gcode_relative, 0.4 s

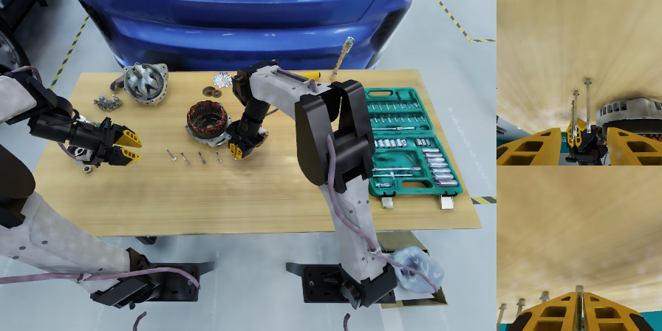R 337 41 25, -40 34 -85, -64 -76 -1, 2. L 313 311 89, 8 -62 -78, 99 15 -1, 31. Camera 59 5 557, 41 0 -91, 1 -100 0

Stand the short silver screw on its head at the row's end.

T1 G91 G1 X-3.5 Y-1.6 Z-15.1 A-1.1 B1.6 C0.2 S0.0
